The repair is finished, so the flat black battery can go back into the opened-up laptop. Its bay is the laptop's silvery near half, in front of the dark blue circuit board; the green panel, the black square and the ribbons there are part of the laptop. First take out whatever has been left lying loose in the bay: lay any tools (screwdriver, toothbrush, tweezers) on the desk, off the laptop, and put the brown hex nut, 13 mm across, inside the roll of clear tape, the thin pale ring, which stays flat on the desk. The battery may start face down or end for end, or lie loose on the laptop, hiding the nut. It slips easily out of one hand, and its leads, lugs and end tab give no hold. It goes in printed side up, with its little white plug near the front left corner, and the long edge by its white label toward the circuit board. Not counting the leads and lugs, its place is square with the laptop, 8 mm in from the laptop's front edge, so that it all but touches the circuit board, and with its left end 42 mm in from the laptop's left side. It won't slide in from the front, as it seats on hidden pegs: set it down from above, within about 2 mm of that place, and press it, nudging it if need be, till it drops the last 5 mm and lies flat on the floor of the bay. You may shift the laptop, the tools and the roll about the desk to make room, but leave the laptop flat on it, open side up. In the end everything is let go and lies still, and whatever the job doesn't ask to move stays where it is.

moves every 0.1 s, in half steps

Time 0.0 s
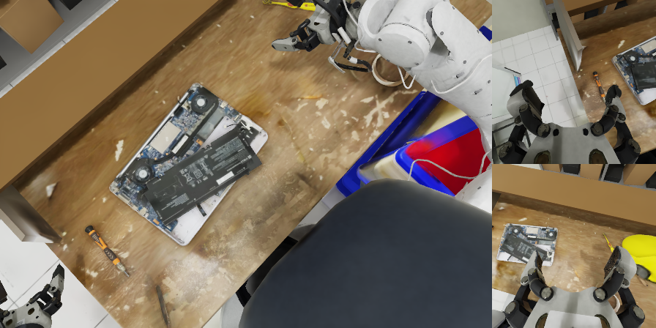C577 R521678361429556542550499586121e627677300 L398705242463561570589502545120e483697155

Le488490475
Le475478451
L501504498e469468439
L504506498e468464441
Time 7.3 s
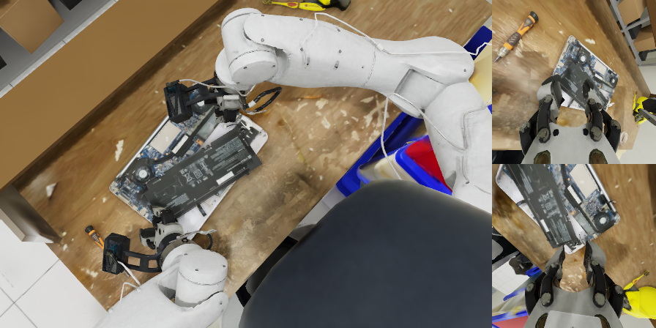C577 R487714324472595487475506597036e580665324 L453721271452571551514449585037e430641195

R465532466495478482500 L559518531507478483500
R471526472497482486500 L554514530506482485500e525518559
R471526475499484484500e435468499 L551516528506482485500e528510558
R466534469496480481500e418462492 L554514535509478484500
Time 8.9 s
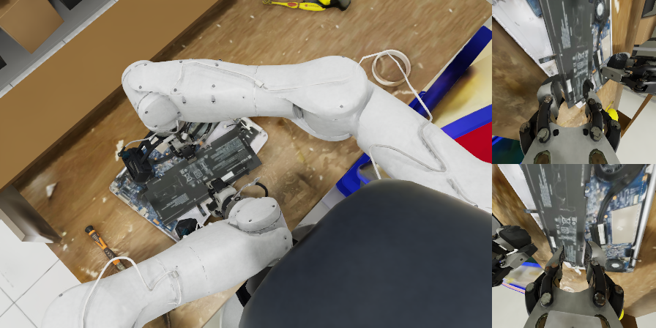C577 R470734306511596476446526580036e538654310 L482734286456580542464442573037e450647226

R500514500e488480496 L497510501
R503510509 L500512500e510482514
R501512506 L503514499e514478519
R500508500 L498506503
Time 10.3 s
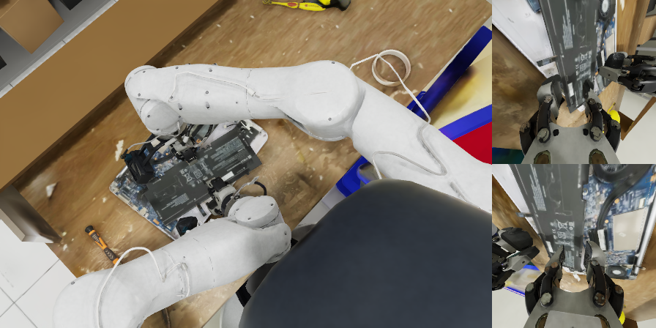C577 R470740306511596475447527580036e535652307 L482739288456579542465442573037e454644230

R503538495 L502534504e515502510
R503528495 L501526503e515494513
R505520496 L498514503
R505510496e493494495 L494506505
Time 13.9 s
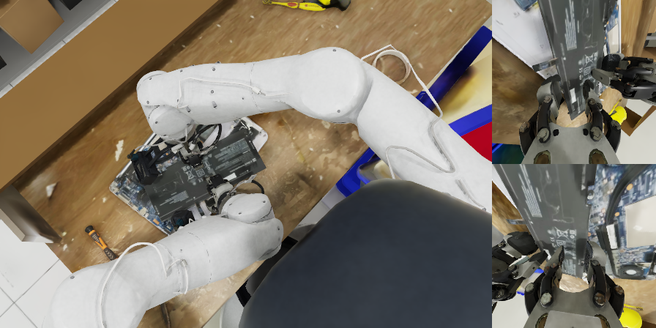C577 R473741304510597476456526586039e537646312 L482739289462582543470445578039e455636232

R522498472496530499500 L492488497505534503500
R523496470494534501500 L493488495503538502500
R524494468493534500500 L493486495504538501500
R524494468493534500500 L495486497504536501500
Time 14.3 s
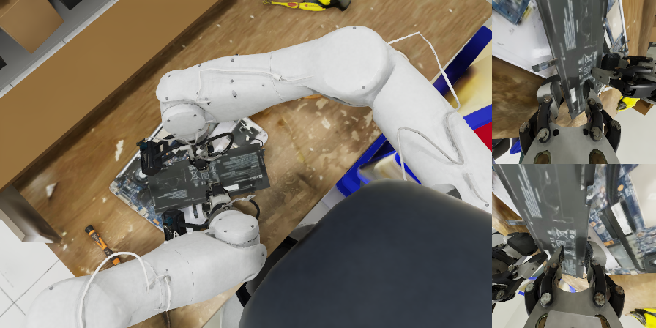C577 R478741303502597474482526595039e546643319 L482739286477582553494445583039e450630228

R522494464494536501500 L497488498503538502500
R524492465494536501500 L498486499504538501500
R522490464493534503500 L500486500504538501500
R521490463493534503500 L499486502504538501500
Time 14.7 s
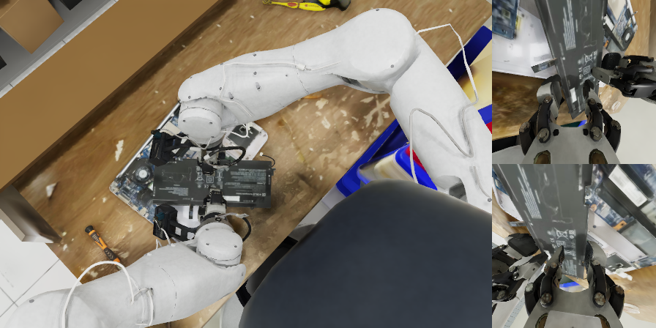C577 R483741301494597475510526596039e555642324 L483739283492582557518445582039e447623225

R522490462494534501500 L502486501504538501500
R520488460494534501500 L503486502506538499500
R520488460493534503500 L505486503506538499500
R519488459493534503500e550524513 L504486505504538501500
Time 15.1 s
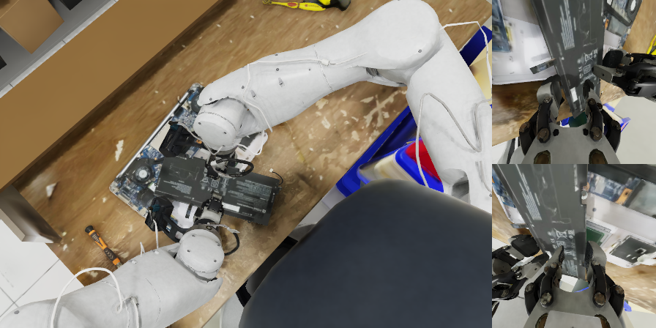C577 R488740299487597478536525590039e564643327 L483738281509582557539445574039e445618222

R522490457494534501500e549530510 L505486506504538501500
R518490457493534503500 L504486508506538499500
R518490457493534503500 L508484510507538497500
R517488458493534503500 L509484511507538497500
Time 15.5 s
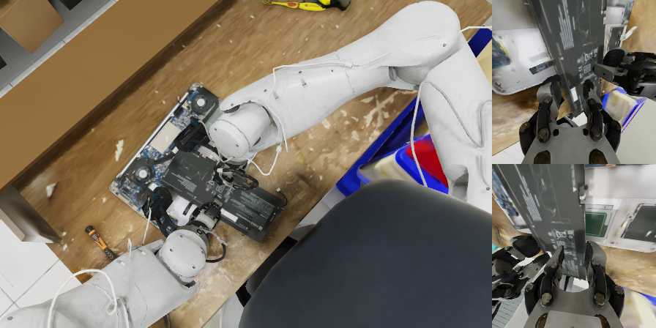C577 R492739295481597483560525576039e573649329 L484738279524582552558445560039e446614222

R518488457493534503500 L514484512506540499500
R518490457495534504500 L516486511504540498500
R515490457494534505500 L519486511505540496500e502496501
R514490456494534505500e508482506 L520486509505540496500e500500500
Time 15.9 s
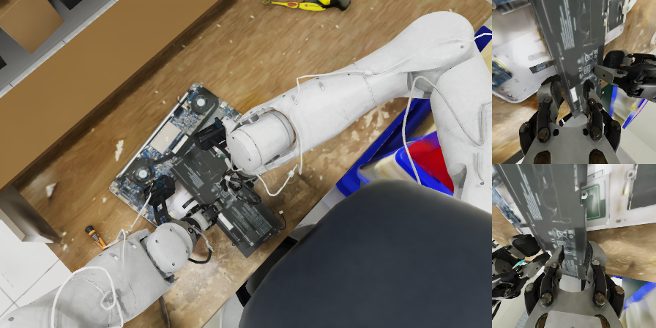C577 R498739290476596488579526556039e581655328 L484738279536583543573446542039e447612222

R513488460495534504507e500476507 L524484512505538493500
R508486467499534504500 L529486508505540493500
R504486469498534506500 L529488508503540495500
R504488466497536505500e511520495 L532490503502540494500
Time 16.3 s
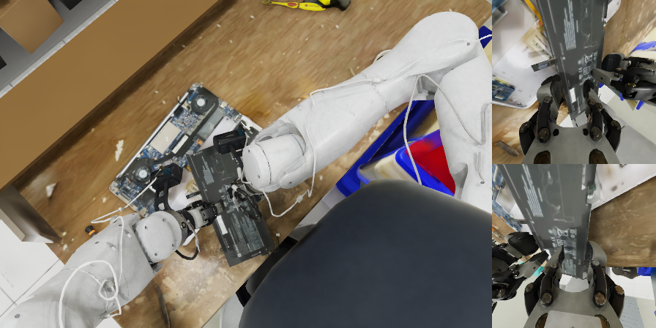C577 R502739286474596495591526533039e583655328 L486737279547583531582446520039e449612224

R504486469497536505500e499508497 L534492504502540494500
R503486471498536506500 L535494502502540494500
R503486471499538504500 L537496499502542494500
R503488471499538504500 L538496497502542494500
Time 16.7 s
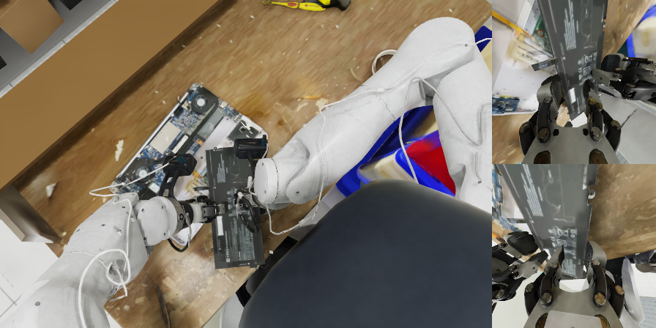C577 R506738281474596501596526510039e583657328 L488736279553583519584446499039e451613227

R499488473501536506500e483510496 L538498497500540493500
R500488476499536504500e482510495 L541498497500540493500
R502488477499536504500 L544498496500540493500
R500490478501538506500 L544496496500542493500
